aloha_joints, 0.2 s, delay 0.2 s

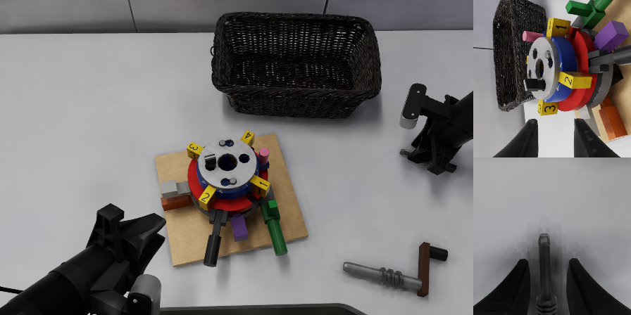R joints -8 116 -72 18 47 -86, 388 -318 21, 11 23 -97, 92 -39 1, 24. L joints -73 53 -17 88 35 -22, 181 102 182, 69 -55 -48, -49 15 -86, 20. Camera -9 9 698, 50 -1 -87, -1 -100 1
[-1.277, 0.928, -0.289, 1.533, 0.602, -0.376, 0.20, -0.137, 2.020, -1.259, 0.311, 0.824, -1.502, 0.24]

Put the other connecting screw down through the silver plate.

[-1.277, 0.928, -0.289, 1.533, 0.602, -0.376, 0.21, -0.126, 2.027, -1.252, 0.322, 0.811, -1.508, 0.24]
